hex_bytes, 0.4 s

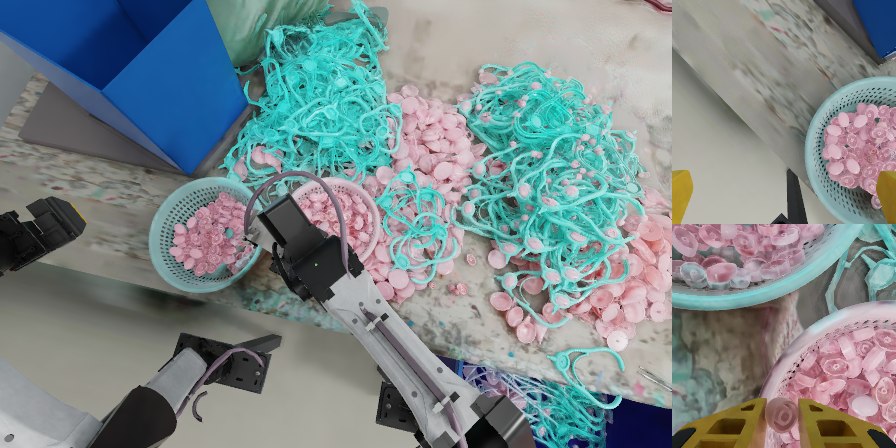R -93 609 132, -36 89 29, 45 -11 89, 14. L -434 442 107, -24 89 39, 83 -1 55, 94. Camera 752, 0 96 28, 100 0 0

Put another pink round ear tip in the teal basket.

A9E73F93181A80479FEC2800800800800800800000
